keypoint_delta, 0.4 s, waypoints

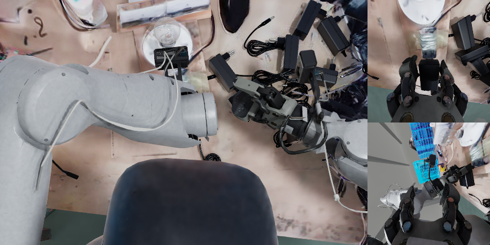R 101 1021 235, -86 19 48, 8 97 -24, 69. L -2 1182 252, -4 95 32, 99 0 12, 53. Camera 1280, 0 99 17, 100 0 0

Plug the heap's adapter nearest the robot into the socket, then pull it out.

R500500500500495501501504499 L498505508459500495541500505
